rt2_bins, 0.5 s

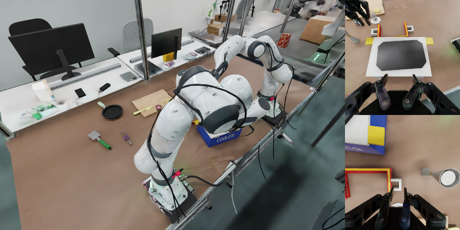R 309 116 86, 0 0 -100, 20 98 0, 32. L -45 5 140, 38 -12 -92, -31 -95 0, 75. Camera -352 753 964, 55 -46 -70, -64 -77 0

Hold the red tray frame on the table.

0 128 128 128 128 128 128 158 128 128 128 128 128 128 30
